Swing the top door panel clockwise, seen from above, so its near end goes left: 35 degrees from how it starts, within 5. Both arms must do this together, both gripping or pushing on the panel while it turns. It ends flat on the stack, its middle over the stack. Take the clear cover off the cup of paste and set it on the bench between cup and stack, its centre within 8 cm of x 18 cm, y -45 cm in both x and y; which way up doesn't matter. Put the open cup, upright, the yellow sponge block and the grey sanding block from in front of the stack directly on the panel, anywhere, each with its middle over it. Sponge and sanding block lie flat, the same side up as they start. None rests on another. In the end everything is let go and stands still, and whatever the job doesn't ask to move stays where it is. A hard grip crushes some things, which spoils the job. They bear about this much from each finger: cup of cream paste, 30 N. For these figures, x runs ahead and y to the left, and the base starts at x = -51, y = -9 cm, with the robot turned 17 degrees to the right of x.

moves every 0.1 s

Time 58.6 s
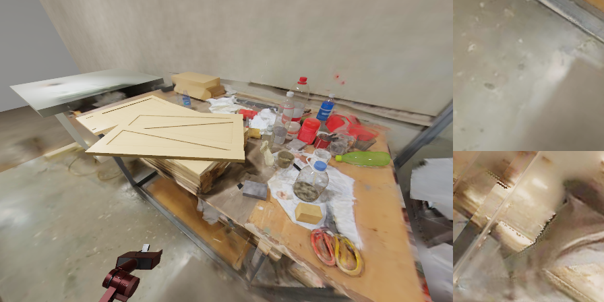C540 R603729334501586551600499500092e608648204 L399735316501586550600500498092e394646189 E500540

R507506490500499503500 L497495502
R514512481500498505500 L495490507500499499500
R526516466500497508500 L492484511500499498500
R534517454501495511500 L491480513500499497500
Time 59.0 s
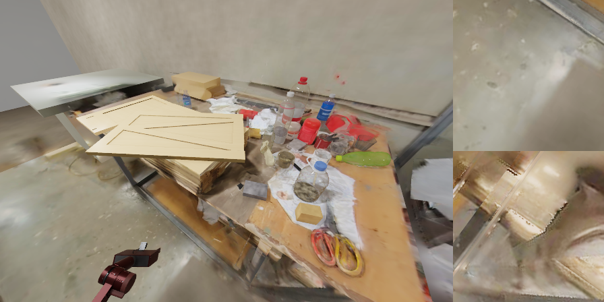C540 R609734323489585552599510504092e617645195 L397730317501587549600499500092e391645190 E500540

R546505443500494513500 L487474515
R556494435499493513500 L484470516501499498500
R557475440499491511500 L480464519501498497500
R557460444498491510500 L478461520501498497500
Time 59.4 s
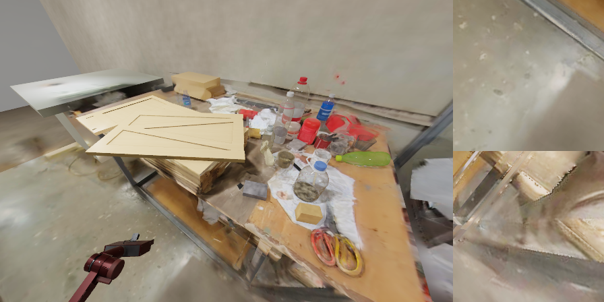C540 R631729297468582548595528516092e640630179 L389717323503587549600495502092e385645194 E500540

R551446452497491507500 L477458520501498497500
R549437459497490505500 L476456520502498497500
R544431464497489503500 L475455519502498498500
R540426471498490501500 L475455518502498499500
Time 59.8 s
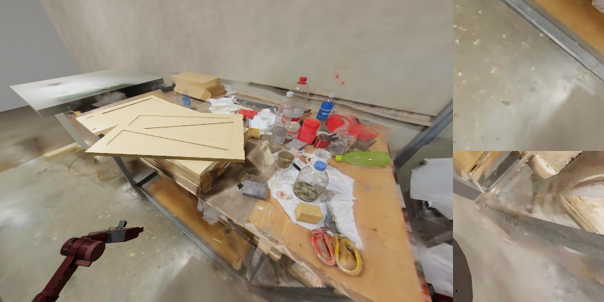C540 R649705282456580541590536526092e656612170 L379701330505586550600492505092e377644200 E500540

R536421477498490500500 L474454518503498499500
R534421480497490499500 L475455517503498499500
R528418487497490499500 L475454516504499500500
R524416491497490498500 L474453516504499500500
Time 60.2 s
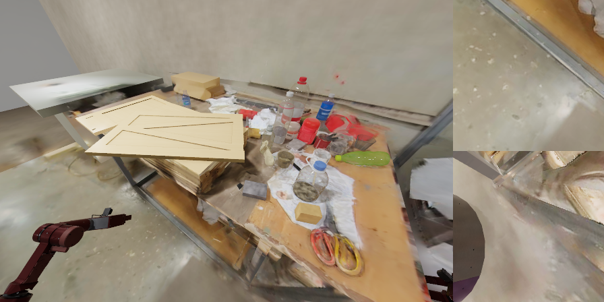C540 R665665274451581531585536539092e670587168 L367679337504584554599491508092e369642208 E500540

R517415499497489497489 L474454515504498500487
R510414505496489496489 L475453515505498500487
R498414517496489495479 L475453513505499501478
R487417525497489494482 L475452513505499501482
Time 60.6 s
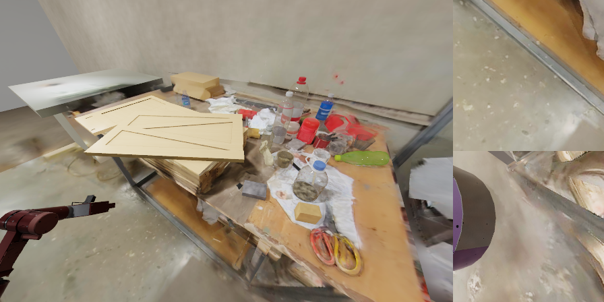C540 R669632277451585520581535548072e677576176 L357662341502581559599491510068e362639214 E500540

R472426534498489493472 L476452513505498501471
R459433540498490492476 L475451514506498502475
R448443542497490491471 L477451513506499502471
R441450544498489491477 L477450513506499501478
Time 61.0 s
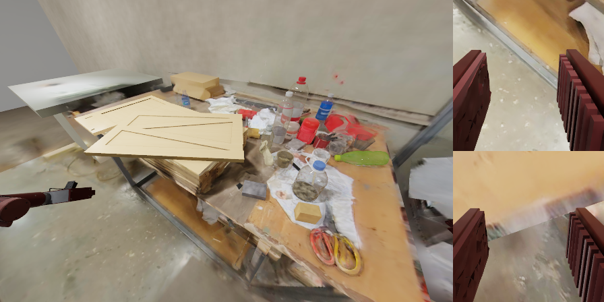C540 R649600295459591510576528558030e686556201 L346639347498576565599493512024e354634223 E500540

R435456543499489491477 L479450514506498501480
R431462541499491490482 L480450514506498501486
R428467539500491491485 L483450516507498501490
R425470538500490491490 L484448517507497501494
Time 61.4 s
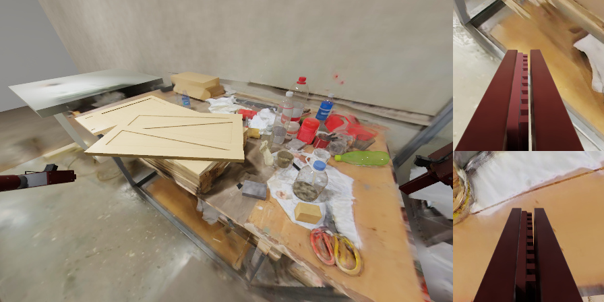C540 R620584313470595504571519568000e682531231 L337618353494570571599493515000e349628233 E500540

R424475536500491492500 L489449520506497500500
R421478537501491492500 L493448523506498499500
R422483536501492494500 L498450525506498499500
R420486537502493495500 L503452528505497499500
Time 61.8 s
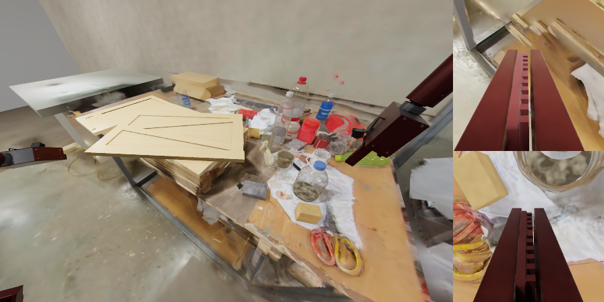C540 R586574329478598503564512576000e663512260 L335598362492565576598491519000e346620248 E500540

R419491537503494496500 L510458529504498499500
R419495537503495497500 L515461530503499499500
R419500537504495498500 L521467531501500501500
R419504539505496499500 L526472532499501502500
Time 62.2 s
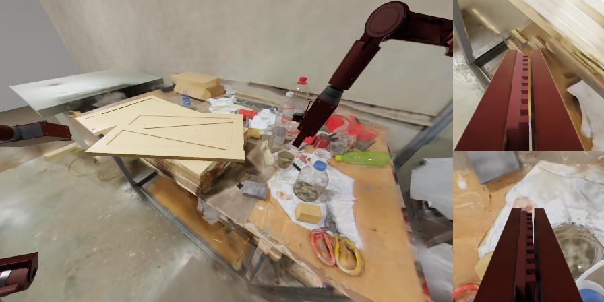C540 R552572347480598508560506580000e636506281 L341584374489564576597491521000e348611264 E500540

R420509539506497501500 L528478528498501503500
R421512539507498503500 L527483525498502504500
R434513533506499504500 L524489521498503503500
R445514528505499504500 L520492517498502503500
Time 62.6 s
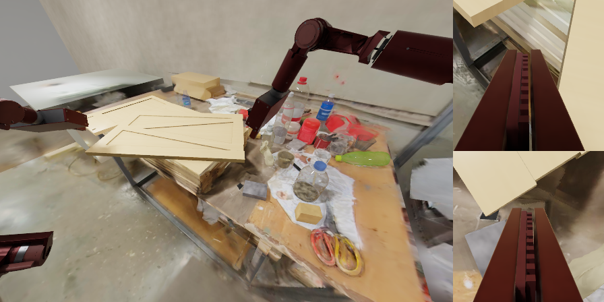C540 R521576363474595516558502581000e612509293 L352579384488566574598497519000e353604275 E500540

R461512520504500503500 L515494512498501503500
R473510514503500502500 L512496509498502502500
R487506506 L507497505
R496503500 L503497503
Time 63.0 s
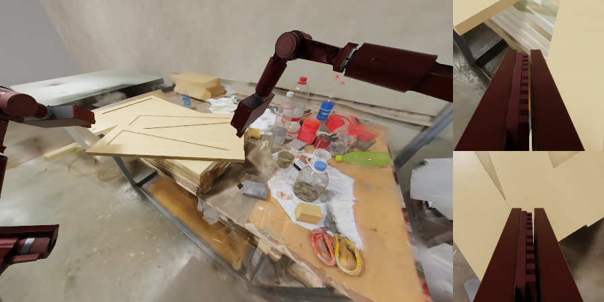C540 R512579368471594520558501581000e605513297 L355578386487568572598500518000e355601279 E500540

L501498502
L501498501
L501499501
L501499502
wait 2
B504503497
B508507494
B511510492
B514512490
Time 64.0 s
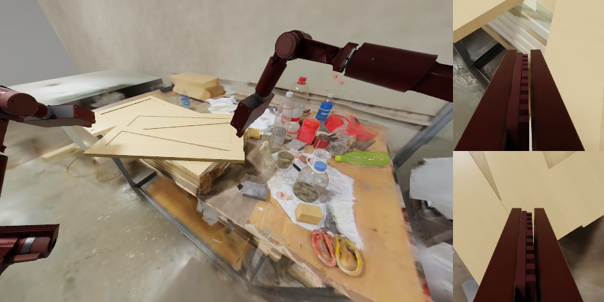C540 R512579369471594520559501581000e605513297 L355578387487568573598500517000e355601280 E500540

B515513489
B515514489
B516514489
B516514489
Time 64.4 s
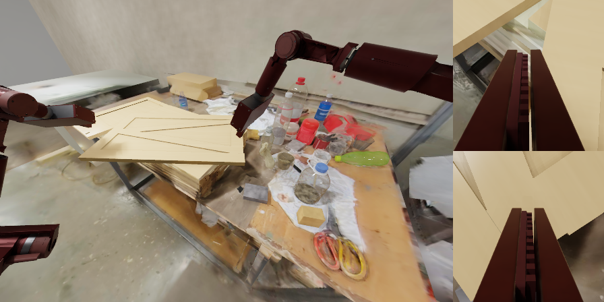C540 R513578368471594520559501581000e606512296 L357578387488568573599500517000e356600279 E500540

B516514489
B516514489
B515514489
B515514488
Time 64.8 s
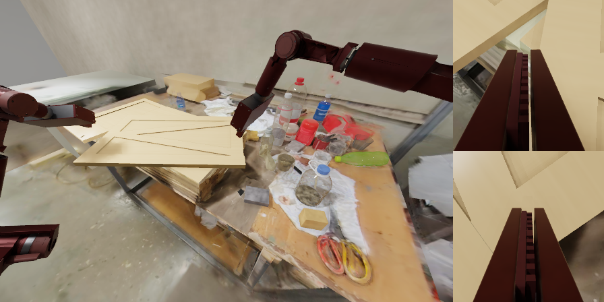C540 R511580370471594520559501581000e604514299 L355579389487568573598500517000e354602282 E500540

B515513489
B515513489
B515513489
B515514489
